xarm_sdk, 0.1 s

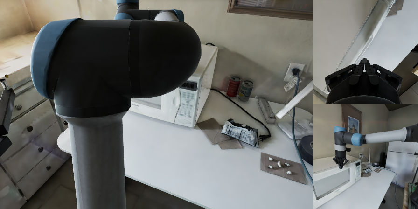R 604 362 323, 17 0 -99, -86 -49 -15, 1. Camera -129 -6 728, 75 28 -60, 35 -94 1
arm.set_servo_cartesian([604.4, 362.5, 323.4, -171.2, -4.7, -60.8])
arm.set_gripper_position(13)

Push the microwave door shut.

arm.set_servo_cartesian([556.4, 357.9, 374.5, -171.7, -5.2, -60.9])
arm.set_gripper_position(421)
